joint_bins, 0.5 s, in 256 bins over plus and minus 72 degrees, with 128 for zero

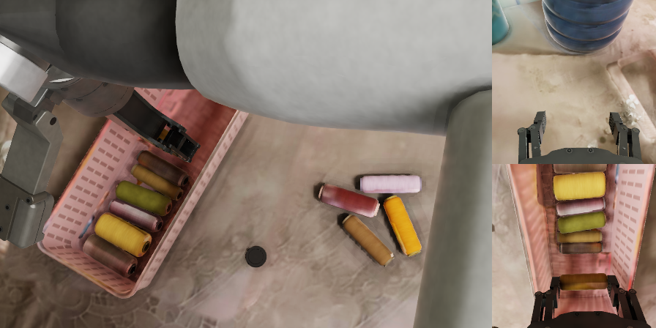R joints 97 -1 -115 -89 13 13 64, 321 68 63, 0 0 -100, 32 95 0, 54. L joints 75 33 -82 -125 -52 33 -53, 257 438 240, 74 -30 -60, -36 -93 1, 72. Camera 187 -178 692, 18 24 -95, 20 -96 -20

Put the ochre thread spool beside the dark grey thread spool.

121 125 124 131 125 129 123 172 128 128 128 128 128 128 128 255
